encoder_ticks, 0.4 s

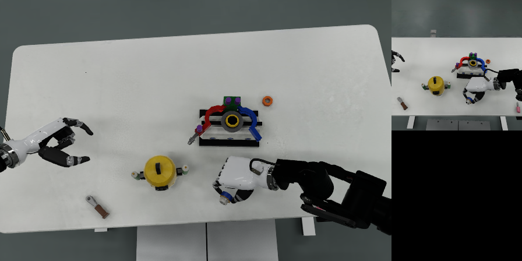R joints 48 -32 18 100 -112 24 9, 263 -52 57, -56 33 -76, 57 82 -7, 29, tips -42 125 188, -45 173 205, -49 122 152, -69 128 142, -89 134 133. L joints -57 74 -6 -88 39 -25 -11, 371 279 173, -7 -91 -42, 99 0 -17, 57, tips 37 85 198, 40 173 210, 44 111 155, 65 115 148, 87 119 142. Camera 158 27 959, 30 0 -95, 0 -100 0
2589,1680,2249,3182,775,2319,2148,29,-42,125,188,-45,173,205,-49,122,152,-69,128,142,-89,134,133,1396,2895,1982,1044,2488,1759,1923,57,37,85,198,40,173,210,44,111,155,65,115,148,87,119,142

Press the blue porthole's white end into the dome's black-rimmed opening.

2580,1694,2263,3176,823,2344,2117,0,-42,125,188,-45,173,205,-49,122,151,-69,128,142,-89,134,133,1392,2828,1987,1087,2471,1738,1939,63,37,86,198,40,173,210,44,111,155,65,115,148,87,119,142
